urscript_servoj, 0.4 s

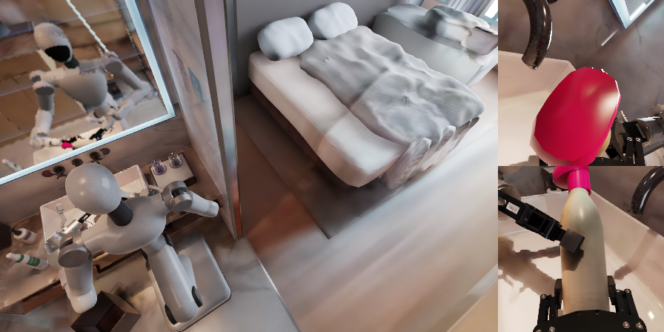R joints 3 20 -45 -112 7 23 17, 340 140 423, 43 86 -28, 90 -42 9, 55. L joints 20 27 -17 -106 -46 45 -60, 352 184 459, 49 -87 -10, -58 -42 70, 67. Camera -590 -248 1730, 47 -29 -84, -52 -85 0
servoj([0.0522, 0.3509, -0.7891, -1.9554, 0.1225, 0.3970, 0.3033]) # right
rq_move(55) # right
servoj([0.3495, 0.4627, -0.3013, -1.8588, -0.7991, 0.7855, -1.0394]) # left
rq_move(12) # left

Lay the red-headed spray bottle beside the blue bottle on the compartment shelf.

servoj([0.0520, 0.3514, -0.7879, -1.9593, 0.1235, 0.3961, 0.3032]) # right
rq_move(205) # right
servoj([0.3645, 0.4717, -0.3181, -1.8539, -0.7972, 0.7767, -1.0544]) # left
rq_move(1) # left
